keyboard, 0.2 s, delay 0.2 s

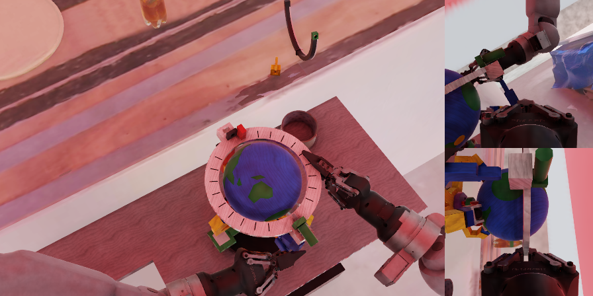R 147 740 365, -75 -5 66, 3 -100 -4, 8. L 141 829 216, 92 9 39, 30 49 -82, 0. Camera 882, 0 89 46, 100 0 0

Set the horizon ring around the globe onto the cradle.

R> d1 f2 x8
